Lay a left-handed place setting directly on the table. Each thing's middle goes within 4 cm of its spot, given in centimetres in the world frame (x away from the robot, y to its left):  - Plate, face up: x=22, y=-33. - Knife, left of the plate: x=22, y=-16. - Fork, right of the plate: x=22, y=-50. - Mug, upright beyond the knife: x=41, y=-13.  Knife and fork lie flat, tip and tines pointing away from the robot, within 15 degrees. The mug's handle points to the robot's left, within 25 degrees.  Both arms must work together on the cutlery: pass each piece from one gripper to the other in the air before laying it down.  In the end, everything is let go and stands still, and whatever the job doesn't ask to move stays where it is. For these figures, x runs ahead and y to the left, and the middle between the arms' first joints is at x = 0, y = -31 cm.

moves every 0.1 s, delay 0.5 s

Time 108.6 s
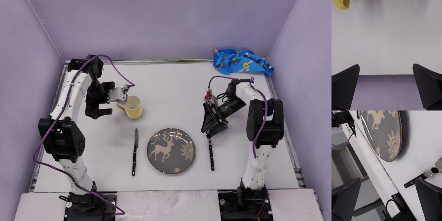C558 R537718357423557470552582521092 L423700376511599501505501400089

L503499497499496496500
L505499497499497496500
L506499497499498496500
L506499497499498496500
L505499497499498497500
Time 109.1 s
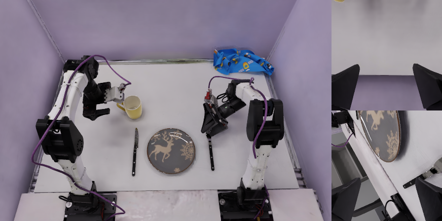C558 R537719356423557470552582522092 L420701375512599500510499401089

L504499497499498497500
L503499497
L502499498
L501499498
hold
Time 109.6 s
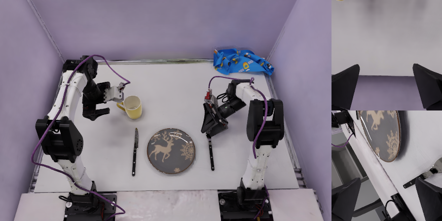C558 R537718356423557470553582521092 L421701375514599500512499401089

hold
hold
hold
hold
hold
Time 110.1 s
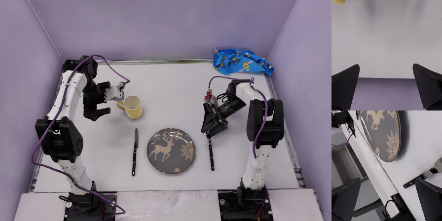C558 R537718356423557470553582521092 L422701374516599500513498401089

hold
hold
hold
hold
hold
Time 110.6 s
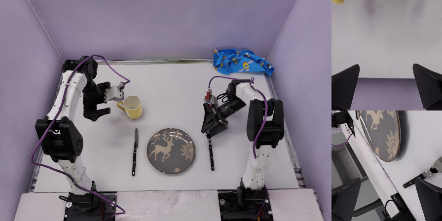C558 R537719356423557470553582521092 L422701374516599499513497401089

hold
hold
hold
hold
hold
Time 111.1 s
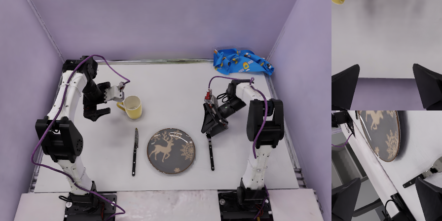C558 R537719356423557470553582521092 L422701374516599499513497401089

done
